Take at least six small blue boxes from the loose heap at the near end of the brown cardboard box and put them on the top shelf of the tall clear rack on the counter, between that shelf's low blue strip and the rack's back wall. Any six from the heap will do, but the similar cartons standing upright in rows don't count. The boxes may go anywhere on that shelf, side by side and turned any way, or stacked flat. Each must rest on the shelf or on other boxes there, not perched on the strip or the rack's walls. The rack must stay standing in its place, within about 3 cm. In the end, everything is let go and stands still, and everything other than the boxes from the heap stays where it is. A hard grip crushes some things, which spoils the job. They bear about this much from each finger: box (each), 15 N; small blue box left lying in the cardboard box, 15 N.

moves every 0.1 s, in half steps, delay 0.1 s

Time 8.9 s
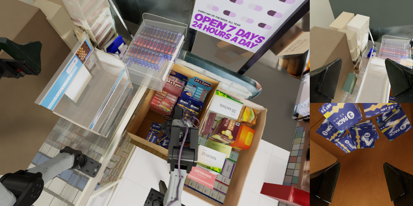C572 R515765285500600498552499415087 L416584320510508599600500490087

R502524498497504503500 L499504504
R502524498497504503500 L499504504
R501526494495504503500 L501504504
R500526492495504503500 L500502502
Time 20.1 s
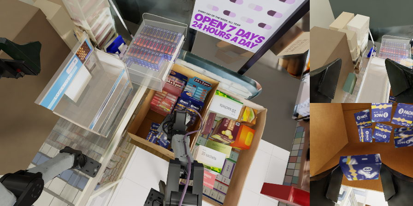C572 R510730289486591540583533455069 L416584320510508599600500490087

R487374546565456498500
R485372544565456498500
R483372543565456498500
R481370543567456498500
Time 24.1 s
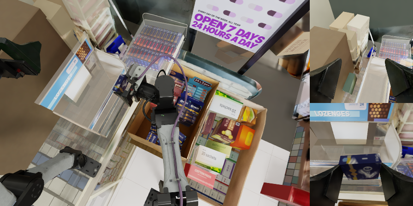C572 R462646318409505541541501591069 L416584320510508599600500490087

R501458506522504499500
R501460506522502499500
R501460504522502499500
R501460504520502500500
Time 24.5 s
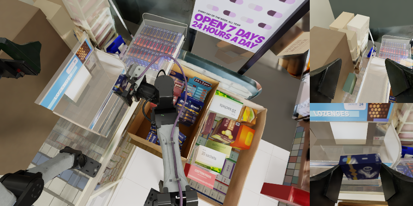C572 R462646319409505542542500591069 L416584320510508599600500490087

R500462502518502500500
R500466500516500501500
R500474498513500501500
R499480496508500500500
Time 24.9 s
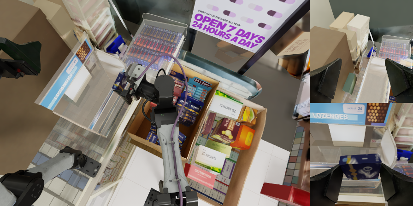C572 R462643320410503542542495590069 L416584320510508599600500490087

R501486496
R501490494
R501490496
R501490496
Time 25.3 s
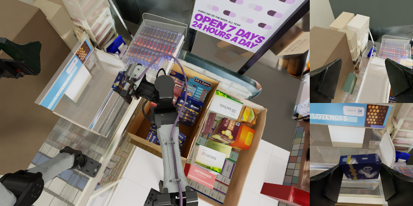C572 R462642320409502542542493590069 L416584320510508599600500490087

R501492496
R502494498
R500500498
hold
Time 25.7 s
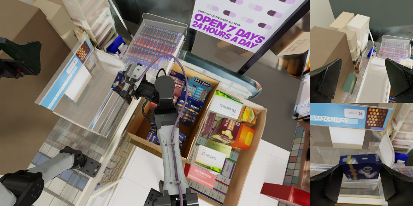C572 R462641319409502542542491590069 L416584320510508599600500490087

R500506500
R500506500
R500506500
R500504500
R500506500
R500504500
R500504500
R479504509
R459504519
R435506532
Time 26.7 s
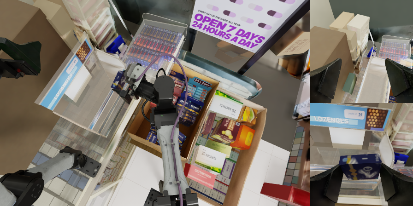C572 R460639319409501542542490590069 L416584320510508599600500490087

R424518545
R430544554487502499500
R431564560481504498500
R432566562481504496500
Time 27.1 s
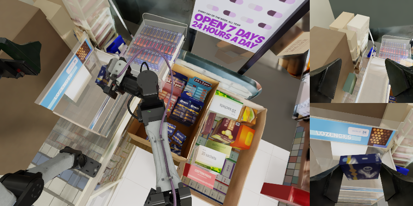C572 R449635322408498540540486591069 L416584320510508599600500490087

R439558556483504496500
R438562552483504496500
R441568550480504494500
R453568545482504494500
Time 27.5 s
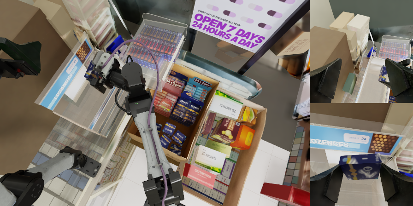C572 R437637329408500540540489591069 L416584320510508599600500490087

R459578540480504494500
R469582535478504493500
R473578535480504494500
R478572529482502494500
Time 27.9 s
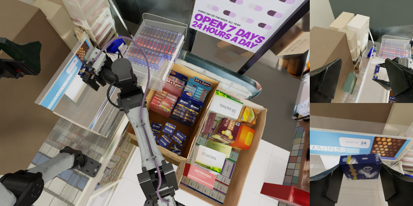C572 R432640332409503541540491591069 L416584320510508599600500490087

R483572524482502494500
R486570521482502494500
R488570521482500494500
R488572519482500494500
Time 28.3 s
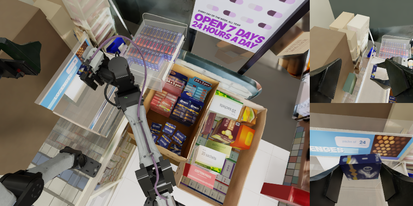C572 R430643333409505541541494591069 L416584320510508599600500490087

R488570519485500495500
R489572517485500495500
R489572517485500495500
R491570516485500495500
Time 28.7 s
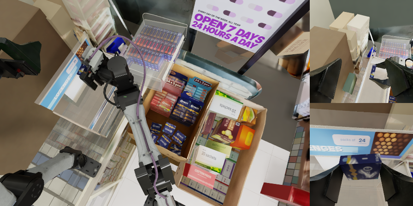C572 R429645334409507541541496591069 L416584320510508599600500490087

R493568516485500495500
R493564514485500495500
R493562514487500497500
R493560514487500497500
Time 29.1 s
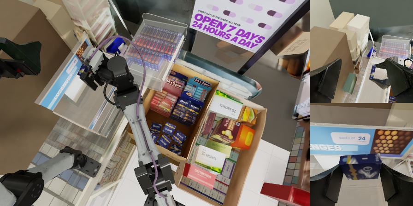C572 R429646334409508541541497591069 L416584320510508599600500490087

R493560514487500497500
R492554512489500496500
R495536507491500498500
R498512500
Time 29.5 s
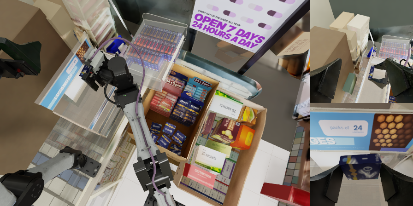C572 R428654336409512541541501591069 L416584320510508599600500490087

R500496498
R502492498
R502494498
R502492498
R502492498
R502494498
R502494498
R502494500
R500494500
R502494500
R500494500502500500519
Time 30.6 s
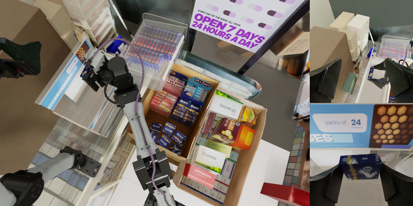C572 R428654336409512541541501591069 L416584320510508599600500490087

R500494500502500500518
R502494500502500500513
R502494500
R500492500
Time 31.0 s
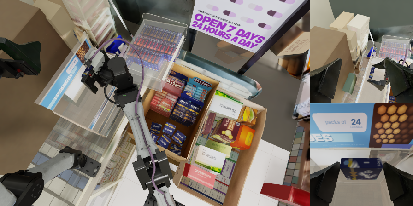C572 R428655335409513541541502591087 L416584320510508599600500490087

R500492500
R500494500
hold
hold
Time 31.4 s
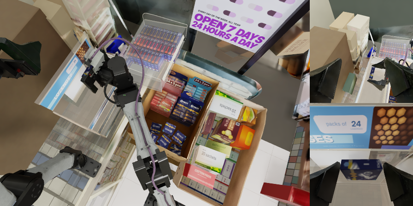C572 R428654336409512541541501591087 L416584320510508599600500490087

hold
R507482494
R512466491
R535450480
R559432471
R577432459
R597446454
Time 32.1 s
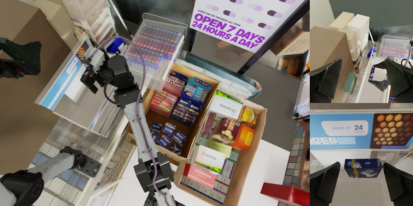C572 R432647333410512542542502591087 L416584320510508599600500490087

R598474452
R566500463
R560516464495492497500
R565522459495492497500
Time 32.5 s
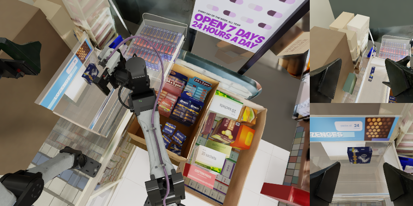C572 R445641328411511543544500590087 L416584320510508599600500490087

R582524452495494495500
R571512460497496497500
R568508456498494492500
R565520453493492487500
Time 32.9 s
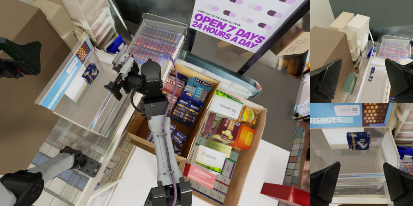C572 R457643325411513544545500590087 L416584320510508599600500490087

R576540447486494483500
R566542455486494485500
R563550451484494483500
R560556448484494481500
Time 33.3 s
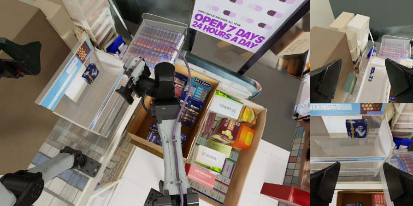C572 R467646320413522544545500589087 L416584320510508599600500490087

R570560444481494480500
R559544450486494483500
R557544451486494483500
R554544449488494482500
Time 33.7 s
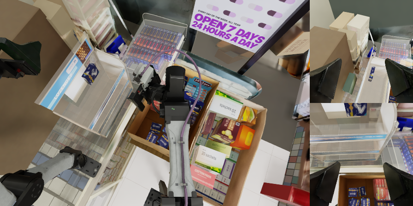C572 R476654316416534542546502589087 L416584320510508599600500490087

R563550449487496480500
R552542458488498484500
R552548458488498482500
R550558458486498481500
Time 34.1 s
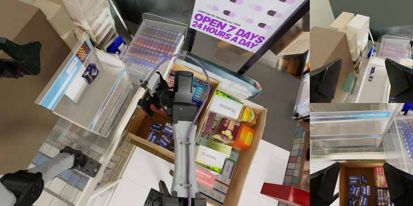C572 R484660312419543540545502589087 L416584320510508599600500490087

R558570457485498479500
R549562463484500483500
R548574459482500483500
R548586457478500482500
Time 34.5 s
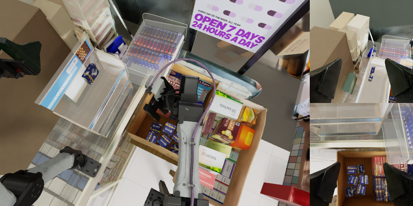C572 R492666308425553539546499589087 L416584320510508599600500490087

R555600453475500481500
R544582460478500484500
R544588460478500484500
R542594458476500483500
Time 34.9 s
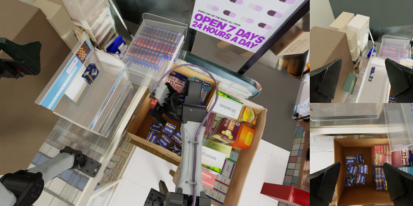C572 R499675305432563538547498588087 L416584320510508599600500490087

R549608454473502481500
R541592460477502487500
R541596460476502485500
R541602464476502485500
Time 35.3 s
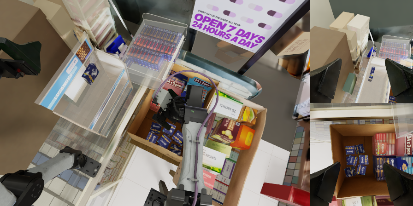C572 R505684302438570535548499588087 L416584320510508599600500490087

R545616462473502481500
R538600469479502486500
R537602473480502484500
R538604475482502483500
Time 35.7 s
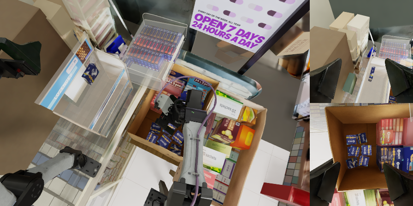C572 R510696298446579529549501587087 L416584320510508599600500490087

R541616473479504480500
R535602474480502484500
R535604474480504484500
R536604476482504481500
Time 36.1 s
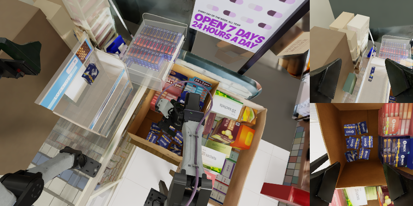C572 R514706296454585525549501587087 L416584320510508599600500490087

R536618470479504480500
R528602469480502484500
R528604469480502484500
R527604472482502481500
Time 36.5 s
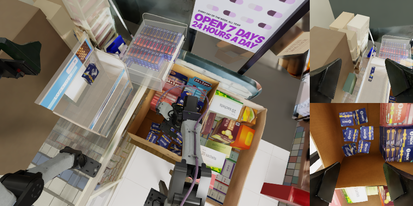C572 R520718295464591520551501586087 L416584320510508599600500490087

R530616467479502480500
R522602462480502484500
R521602463480504484500
R519602463480504482500
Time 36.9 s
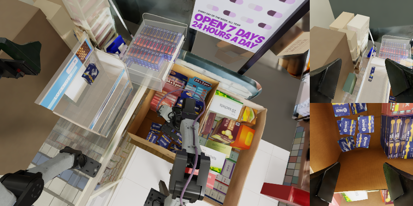C572 R524729293473595517552500585087 L416584320510508599600500490087

R521616463477504480500
R513602456478504484500
R514602452478504482500
R515602454477506480500
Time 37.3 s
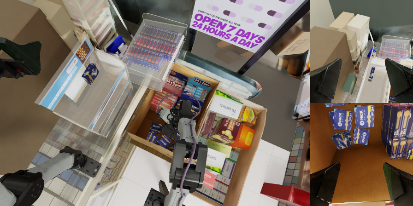C572 R527741293482598512552499585087 L416584320510508599600500490087

R516614453477506478500
R512598452478506482500
R513594456480506484500
R514594462482508483500
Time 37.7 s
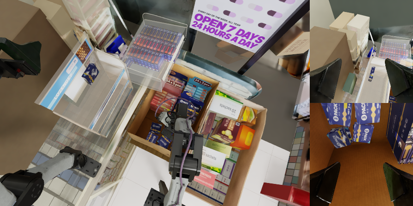C572 R529753290492599506553499585087 L416584320510508599600500490087

R512602463482508483500
R511610467483506487500
R511606475488504490500
R510584481490504494500
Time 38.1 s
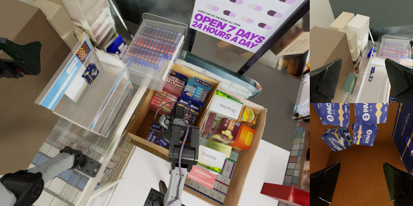C572 R531768289499600501554500584087 L416584320510508599600500490087

R507580484491504496500
R505576485491504498500
R504572481492504500500
R502568471490504500500
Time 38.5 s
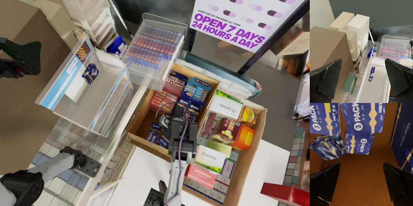C572 R533777293501600503554497584087 L416584320510508599600500490087

R501560467488504501500
R501556469488504501500
R501550467488504501500
R500548461486504501500
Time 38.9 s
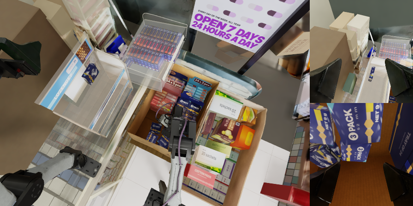C572 R533782294501600503554497584087 L416584320510508599600500490087

R500546461486504501500
R500546463488504501500
R501542465488504501500
R501540465490504500500
